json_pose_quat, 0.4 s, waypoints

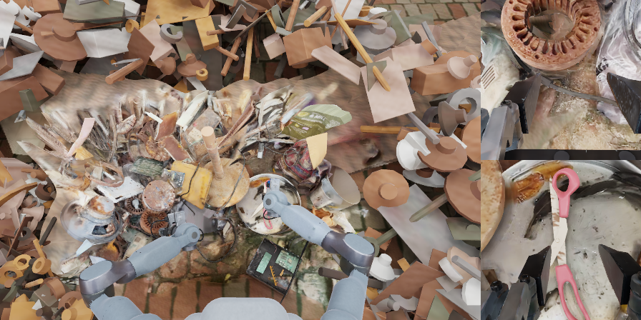R 617 -138 154, 42 -4 -91, -10 -99 -1, 45. L 461 368 128, 30 51 -81, 34 -85 -41, 59. Camera 74 5 1551, 47 1 -88, 0 -100 0
{"right": {"position": [0.617, -0.138, 0.154], "rotation": [0.008, 0.975, -0.050, 0.216], "gripper": 0.045}, "left": {"position": [0.461, 0.368, 0.128], "rotation": [0.242, -0.942, -0.130, -0.190], "gripper": 0.059}}

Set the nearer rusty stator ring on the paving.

{"right": {"gripper": 0.046}, "left": {"position": [0.493, 0.457, 0.132], "rotation": [0.292, -0.917, -0.197, -0.188], "gripper": 0.060}}
